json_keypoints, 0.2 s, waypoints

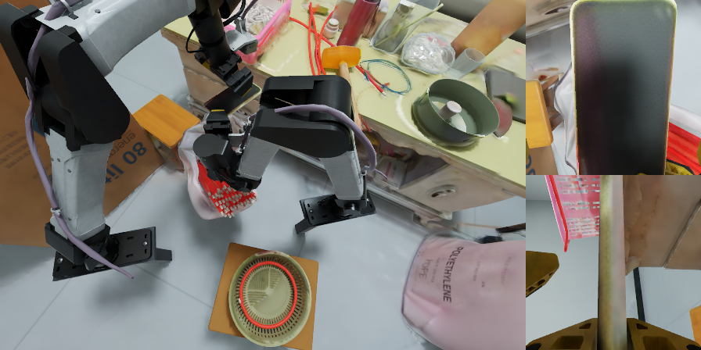R 299 -9 374, 99 -13 -6, -6 -4 -100, 13. L 361 -45 438, 15 -22 -96, -83 -56 0, 93. Camera -88 -4 839, 37 -17 -91, -21 -97 10
{"right": {"points": [180.5, 6.5, 380.9, 300.3, -8.6, 390.5, 298.3, -9.9, 357.7]}, "left": {"points": [343.1, -18.8, 554.3, 313.9, -76.8, 438.5, 407.7, -13.3, 438.5]}}

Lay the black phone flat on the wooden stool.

{"right": {"points": [178.1, 11.4, 387.8, 297.0, -6.8, 392.7, 296.1, -7.1, 372.7]}, "left": {"points": [342.1, -22.5, 554.0, 311.9, -82.7, 439.6, 406.3, -19.4, 437.8]}}
